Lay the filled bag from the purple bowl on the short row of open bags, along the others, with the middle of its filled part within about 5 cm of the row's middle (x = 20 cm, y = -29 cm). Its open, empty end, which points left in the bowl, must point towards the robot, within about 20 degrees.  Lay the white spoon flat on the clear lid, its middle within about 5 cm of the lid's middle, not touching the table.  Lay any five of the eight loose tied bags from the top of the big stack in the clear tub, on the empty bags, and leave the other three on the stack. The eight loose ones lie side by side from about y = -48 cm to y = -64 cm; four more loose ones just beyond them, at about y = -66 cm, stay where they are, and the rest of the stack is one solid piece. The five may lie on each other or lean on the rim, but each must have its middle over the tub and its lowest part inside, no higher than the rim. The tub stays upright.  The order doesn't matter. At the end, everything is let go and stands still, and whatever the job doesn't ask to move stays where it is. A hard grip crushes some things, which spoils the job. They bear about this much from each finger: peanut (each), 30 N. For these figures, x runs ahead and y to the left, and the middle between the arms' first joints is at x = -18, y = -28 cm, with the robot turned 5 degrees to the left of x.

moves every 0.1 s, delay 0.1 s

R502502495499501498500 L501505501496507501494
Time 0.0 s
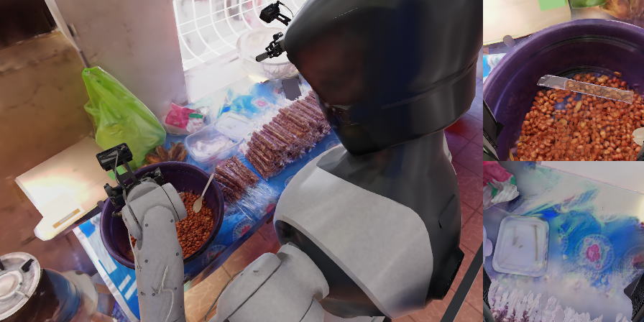C551 R520635478433560543556503583121e614648419 L427659359453556568582501557121e465670254

R505503490497503497500 L503510503493514503494
R505503488497503496500e512486503 L500511502492516503488e485479481
R505502489497503496500e515482503 L500513502492516503488e481474480
R508502491498503495500 L498513501491516504488
R507502489498503495500 L501514502491516503488
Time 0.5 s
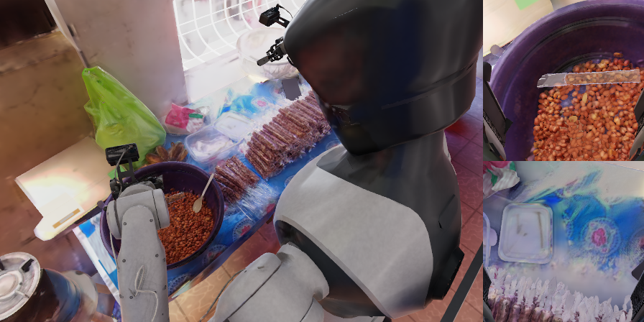C551 R523638473439567542560505580121e617644420 L429664360469563571594511532105e460664249

R505503488497503496500 L500512502492515503488
R504502488497503496500e511482502 L501512503492516503488e483476494
R505502489498503496500e513479502 L501511503492516503488e481473495
R509501492499503495500 L499512501491516504488
R507503489497503495500 L501512503491516504488
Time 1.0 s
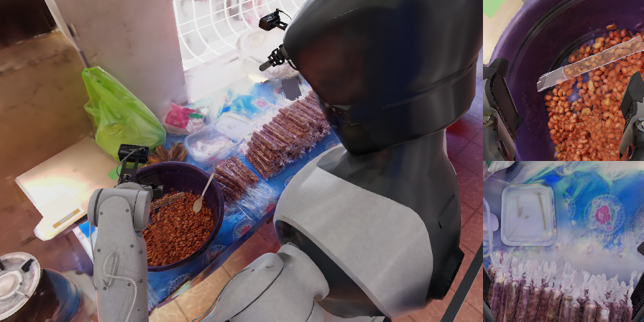C551 R526640466448574541565504576121e621637421 L431671362488574567598520495081e453654248

R505503488497503496500 L501512503491516503488
R506502489498503496500 L502512503492516503488e487484509
R506502489498503496500 L501512503492516503488e486482509
R506502489497503496500 L500512502491516503488
R507501489497503496500 L501511503492516503488
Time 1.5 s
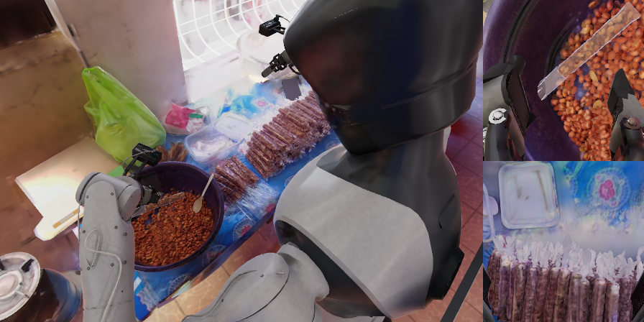C551 R528642460455581539570505571121e624630421 L432678363502583555590523462059e447648254

R507501490498503495500 L502511505492516503488
R507501490498503495500 L502511504492516503488e488484517
R506501490498503496500 L503511505492517503488e488480516
R506501490498503496500 L500512502491516504488
R506501489497503496500 L501511503492516503492
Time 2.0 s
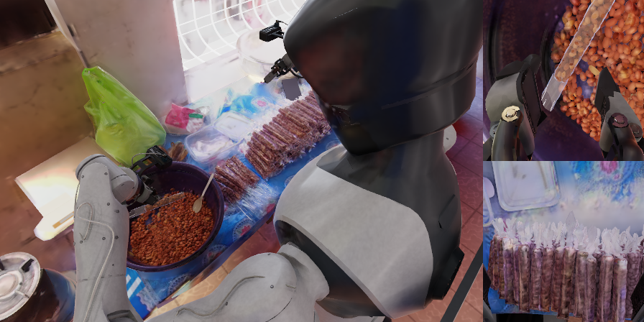C551 R531645454464586536574503567121e626620421 L434685364512591540572520433038e442640263

R506501489497503496500 L502511504492516502500
R504499494 L498506500494509502500
R503499495500501498500 L493507496493509504500e489431512
R503501493498502498500 L492508496493510505500
R503501492498502498500 L495507498494511505500e501440526
